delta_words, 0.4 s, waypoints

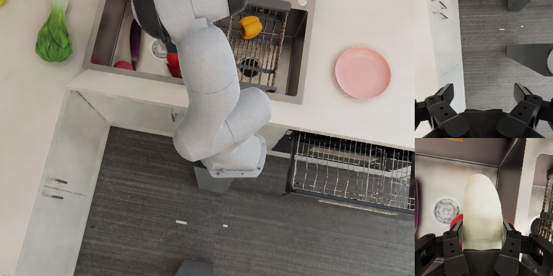R -64 1259 696, 6 98 20, 100 -6 -4, 52. L -380 964 -183, 0 100 1, 98 1 -20, 85. Camera 1498, 0 98 22, 100 0 0

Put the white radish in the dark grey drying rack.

R right 139 up 29 near 35 tipnear 2 cw 1 tipright 1 close 40
